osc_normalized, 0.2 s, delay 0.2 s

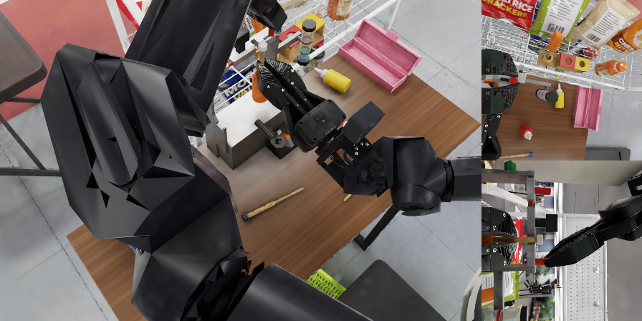R 526 -36 237, 97 -1 24, -1 -100 0, 8. L 548 -69 296, 9 -49 -87, -98 -17 0, 11. Camera 178 310 774, 38 -31 -87, -65 -76 -1

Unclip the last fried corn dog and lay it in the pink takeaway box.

[-0.048, 0.002, 0.004, 0.002, -0.001, 0.003, 1.00, -0.003, 0.064, 0.000, 0.004, -0.003, -0.002, 1.00]
